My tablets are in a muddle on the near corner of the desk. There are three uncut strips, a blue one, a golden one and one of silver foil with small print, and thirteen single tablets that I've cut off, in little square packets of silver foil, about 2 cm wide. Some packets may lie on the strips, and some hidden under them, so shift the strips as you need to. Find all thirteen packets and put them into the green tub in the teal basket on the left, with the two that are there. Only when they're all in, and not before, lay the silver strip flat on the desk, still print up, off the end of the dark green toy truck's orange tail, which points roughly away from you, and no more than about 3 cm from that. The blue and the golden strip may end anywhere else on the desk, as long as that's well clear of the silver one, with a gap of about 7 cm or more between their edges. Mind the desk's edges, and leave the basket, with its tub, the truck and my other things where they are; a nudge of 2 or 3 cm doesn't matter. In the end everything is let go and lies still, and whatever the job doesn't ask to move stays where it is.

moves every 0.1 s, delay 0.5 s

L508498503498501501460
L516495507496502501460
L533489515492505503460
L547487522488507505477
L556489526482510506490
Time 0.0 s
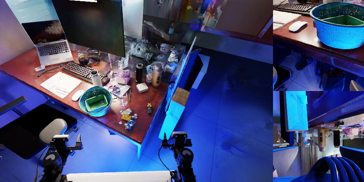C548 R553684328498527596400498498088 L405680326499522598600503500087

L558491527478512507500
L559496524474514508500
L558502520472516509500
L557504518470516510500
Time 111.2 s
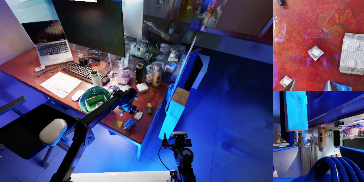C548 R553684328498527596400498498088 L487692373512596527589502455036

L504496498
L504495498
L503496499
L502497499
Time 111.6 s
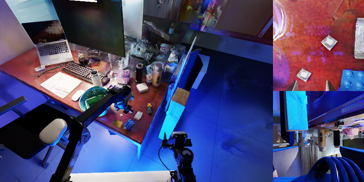C548 R553684328498527596400498498088 L479691374513597521583501444031

hold
hold
hold
hold
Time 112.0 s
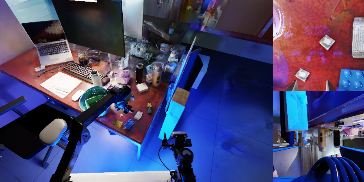C548 R553684328498527596400498498088 L480690373514597521582500443031

L503502501501498500500
L507503502501496500500
L510507504503486499506
L511511505504478499506
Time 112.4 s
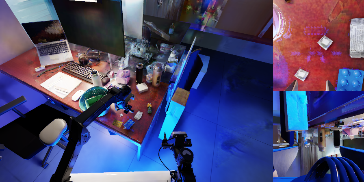C548 R553684328498527596400498498088 L480689373515597521582500443031

L511515506505470499500
L511514506507466499500
L509516506506466499500
L507516506506468499500
L504515505504477499500
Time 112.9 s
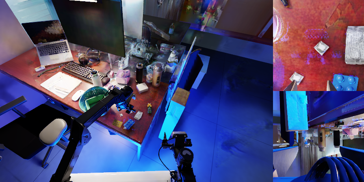C548 R553684328498527596400498498088 L483690374515596525587500450035

L501514504503485500500
L499509504502493501500
L498505504501496501500
L498502503
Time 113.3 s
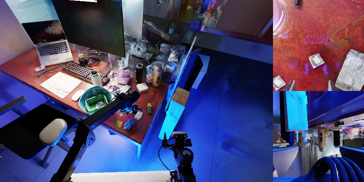C548 R553684328498527596400498498088 L489694375504593536599501486036

L497503501
L497505500
L497505501
L497504501
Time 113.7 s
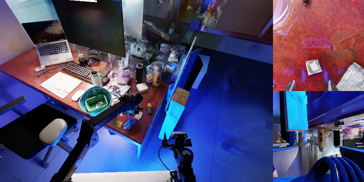C548 R553684328498527596400498498088 L490698375499592539600500501036

L498502501
hold
hold
hold
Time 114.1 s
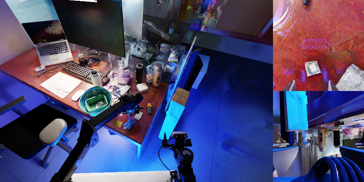C548 R553684328498527596400498498088 L490697376500592540600500502036

hold
hold
L500503501
L501506502
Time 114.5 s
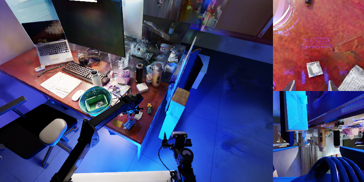C548 R553684328498527596400498498088 L489698376498592539600501503036

L501509504
L501510504
L500509505
L500508505
L500505504
L500505503
L500507502
L500506503
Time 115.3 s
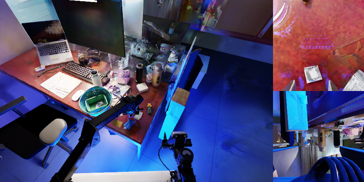C548 R553684328498527596400498498088 L490701377497592539600501503036

L499506501
L498507499
L497507498
L497507498499500501475
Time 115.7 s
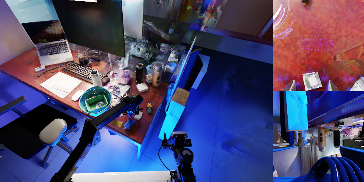C548 R553684328498527596400498498088 L490703378498592540600501504036

L498507498499500501475
L497507497498500502487
L497507496498501502493
L497507497498501502493
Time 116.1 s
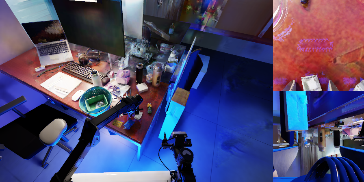C548 R553684328498527596400498498088 L490704379498591541600500504036

L497507497498500501493
L497506497
L497506497
L497507497497500501490
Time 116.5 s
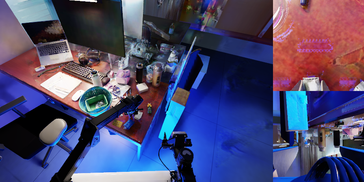C548 R553684328498527596400498498088 L490704379498591542600500504019

L497506497497500501490
L497506497497501501504
L497506497
L498506497
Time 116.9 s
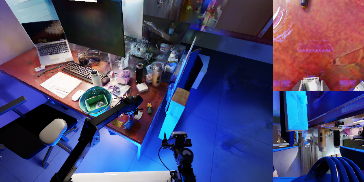C548 R553684328498527596400498498088 L490704379498591542600500504019

L498506497
L495496497
L491487498498500501500
L482466501499500500500
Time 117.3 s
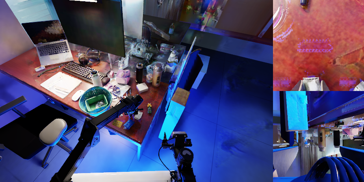C548 R553684328498527596400498498088 L490704379499591542600500504019

L477444504502499499500
L471429510504499496500
L466429510503499496500
L456440510501498498500
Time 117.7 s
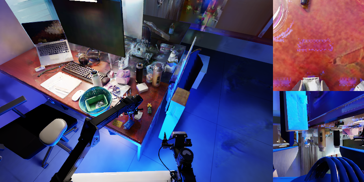C548 R553684328498527596400498498088 L490704379499591542600500504019

L450449509500498499500
L444459509499498499500
L439467510499498499500
L436482512499499499500
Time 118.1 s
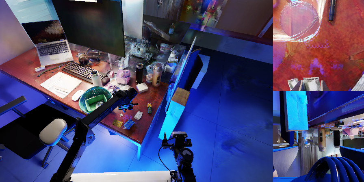C548 R553684328498527596400498498088 L479687380497592540600500506019

L436494513499499499500
L442509515499499499500
L447520515500500499500
L460532513500501499500
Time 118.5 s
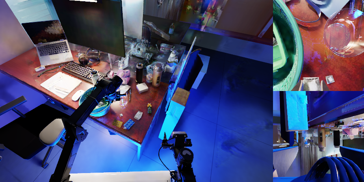C548 R553684328498527596400498498088 L458672384496593537599500511019

L470539513502501498500
L486533511503502498500
L498522510504502498500
L503503510505502499514
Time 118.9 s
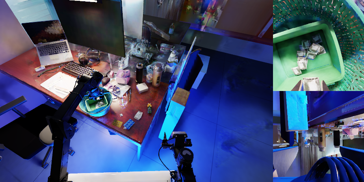C548 R553684328498527596400498498088 L431676388494595530599502516019

L504492508505501499513
L504490506504501499508
L504490506504501499500
L503490506504501499500
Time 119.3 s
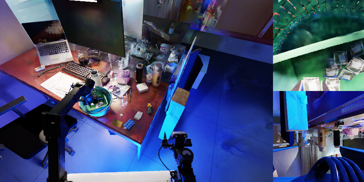C548 R553684328498527596400498498088 L419693388494597525599502517019

L503490506504501499500
L504490506504501499500
L504490505504501499500
L503492504
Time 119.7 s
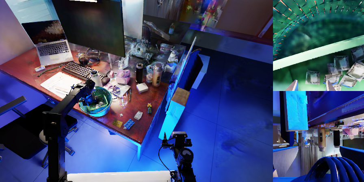C548 R553684328498527596400498498088 L419694389494596526599501516031

L502494503
L501498501
hold
hold
hold
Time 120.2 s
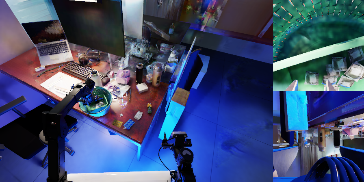C548 R553684328498527596400498498088 L420694390495596528599501516031

hold
hold
L501491498
L502481496
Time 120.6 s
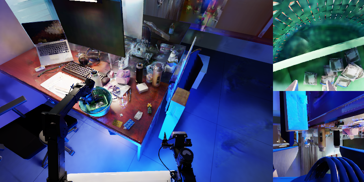C548 R553684328498527596400498498088 L420692391495595530599500516031

L514464489501499500500
L524452482501497501500
L540454477502495502500
L547462474502492502500
L553477473503490502500
L555487474504489502500
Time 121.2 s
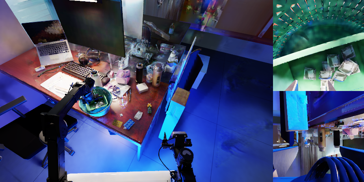C548 R553684328498527596400498498088 L421687390496595530599500515031

L556505476504489503500
L556518479505489503500
L547538484504489503500
L539549488505489502500
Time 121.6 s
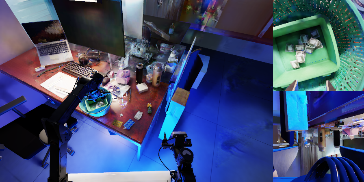C548 R553684328498527596400498498088 L439670383493593535598500519031

L524558495505490502500
L516562499505492501500
L507548504504495501500
L503533505503497500500
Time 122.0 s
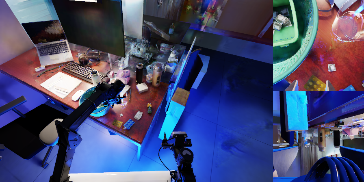C548 R553684328498527596400498498088 L460669374488591539596501526031

L499515505503498500500
L498507503
L497503502
L496502502
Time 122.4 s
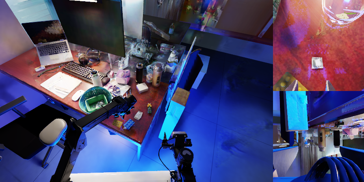C548 R553684328498527596400498498088 L472690368483590541594502535031

L496502502
L496501502
L497501501
L498502501
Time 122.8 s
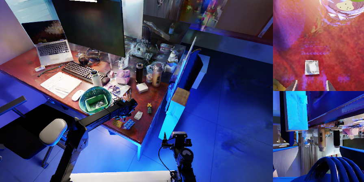C548 R553684328498527596400498498088 L474698369483589543593500536031

L499502500
hold
hold
hold
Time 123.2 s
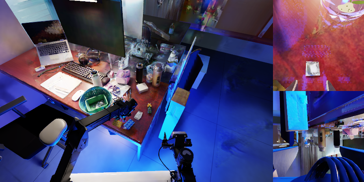C548 R553684328498527596400498498088 L473698370482588543593501537031

L499503501
L499506503500499501500
L499509504
L500509504
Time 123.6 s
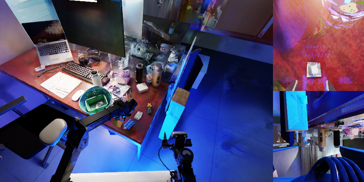C548 R553684328498527596400498498088 L473699370481588543593501537031

L500507504
L499507504
L499507504
L499508504
L500506502
L500506499
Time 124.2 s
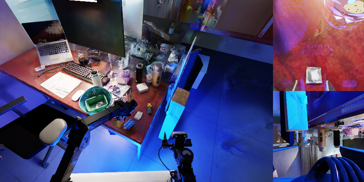C548 R553684328498527596400498498088 L472702371480588543592502538031

L499507497
L499507496
L499507497498500499481
L499507497497500500481
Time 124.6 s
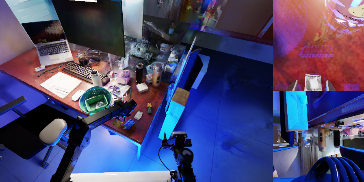C548 R553684328498527596400498498088 L472704372480588543592502539031

L498506495497500500490
L498506495497501501494
L498507495497501501494
L499506496497501500494
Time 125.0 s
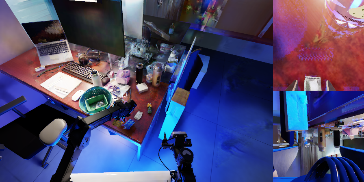C548 R553684328498527596400498498088 L472704373481587545592500539027

L499506496497500500504
L498506495497500501500
L498506496497501500500
L499506496497501500500
